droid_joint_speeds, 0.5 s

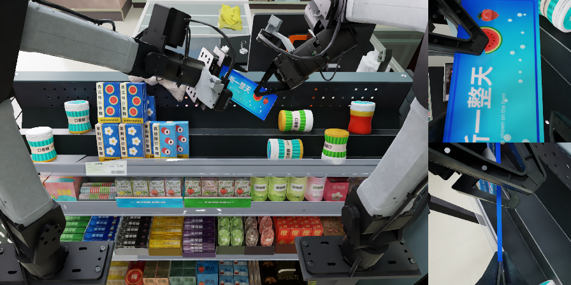R joints 7 88 71 -62 -47 -39, 279 -121 187, 3 74 -67, 78 -44 -44, 2. L joints -36 96 61 1 35 101, 316 -66 174, 22 -86 -46, -28 39 -87, 77. Camera -244 -3 551, 71 -3 -70, -3 -100 1

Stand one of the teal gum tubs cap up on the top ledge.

[0.00, -0.01, -0.01, 0.00, 0.00, 0.00, 1.00, 0.22, -0.34, -0.10, -0.35, 0.09, -0.03, 0.21]
